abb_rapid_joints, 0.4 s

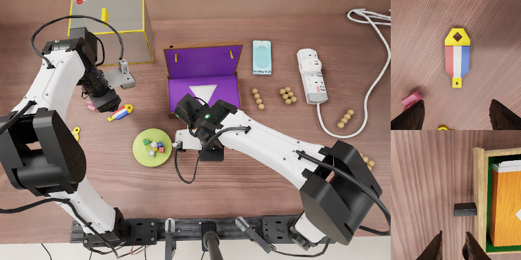R joints 47 106 73 -57 -1 -42, 226 -6 77, 0 1 -100, 100 -5 0, 15. L joints 5 115 90 -66 0 64, 375 294 99, -1 0 -100, -84 -54 1, 54. Camera 63 33 785, 30 0 -95, -1 -100 -1
T_ROB_R: MoveAbsJ [47.2,105.8,73.2,-56.7,-0.8,-41.8], vmax, fine, tool0;
T_ROB_R: g_MoveTo 14.9;
T_ROB_L: MoveAbsJ [5.0,114.5,90.3,-66.2,0.1,64.2], vmax, fine, tool0;
T_ROB_L: g_MoveTo 54.2;

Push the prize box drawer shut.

T_ROB_R: MoveAbsJ [50.1,103.6,65.8,-50.6,-0.7,-34.8], vmax, fine, tool0;
T_ROB_R: g_MoveTo 0.0;
T_ROB_L: g_MoveTo 55.7;
